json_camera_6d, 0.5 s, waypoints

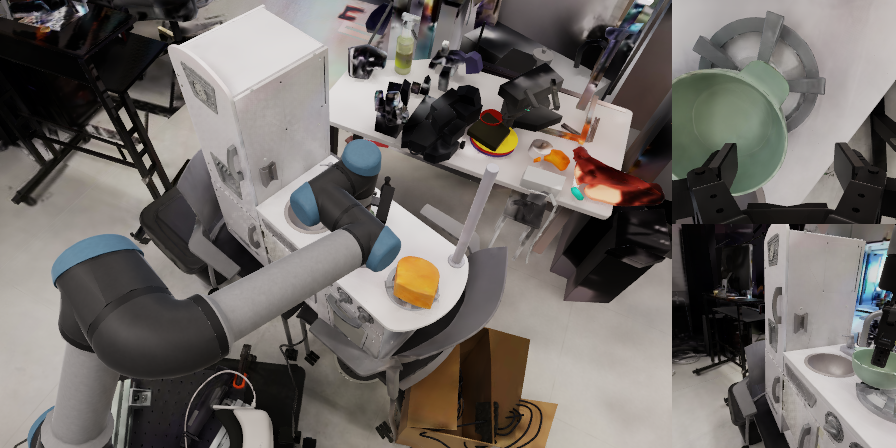R 34 15 1120, -6 50 86, -27 82 -49, 65. Camera 1304, -1 -58 -81
{"arm": {"position": [0.034, 0.015, 1.120], "rotation": [0.960, 0.265, -0.088, -0.273, 0.825, -0.495], "gripper": 0.065}}

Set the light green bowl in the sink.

{"arm": {"position": [0.033, 0.032, 1.151], "rotation": [0.960, 0.264, -0.089, -0.273, 0.825, -0.494], "gripper": 0.029}}
